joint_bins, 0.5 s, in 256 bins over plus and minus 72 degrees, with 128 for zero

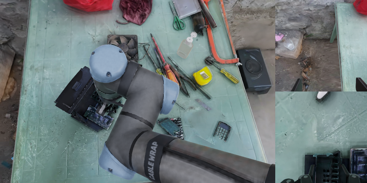R joints -30 -116 -105 -46 90 185, 413 22 38, 3 4 -100, -82 57 0, 45. L joints -45 -52 -111 -86 70 41, 371 476 421, 48 -2 -88, -1 -100 2, 87. Camera 218 -12 692, 33 -9 -94, -11 -99 5

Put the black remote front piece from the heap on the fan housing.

128 128 128 128 128 128 175 128 128 128 128 128 128 253
